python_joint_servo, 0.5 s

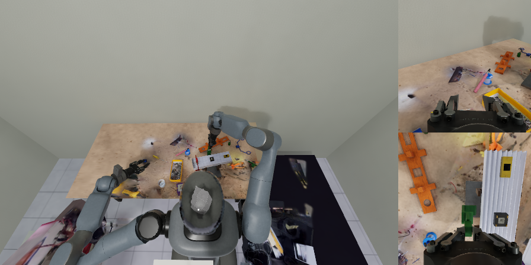R joints 66 79 -115 74 -110 13 61, 542 -48 238, -4 17 -98, -97 -22 0, 14. L joints 129 -25 -87 -108 -60 12 38, 428 401 224, 73 -49 -48, -57 -82 -1, 45. Camera -122 -9 1254, 62 3 -78, 1 -100 -3
right.servo_j([1.156, 1.382, -2.007, 1.297, -1.924, 0.222, 1.062])
right.gripper.move(0.014)
left.servo_j([2.248, -0.432, -1.525, -1.881, -1.050, 0.206, 0.659])
left.gripper.move(0.045)

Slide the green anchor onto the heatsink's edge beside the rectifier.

right.servo_j([1.153, 1.329, -1.952, 1.348, -1.979, 0.270, 1.057])
right.gripper.move(0.000)
left.gripper.move(0.047)
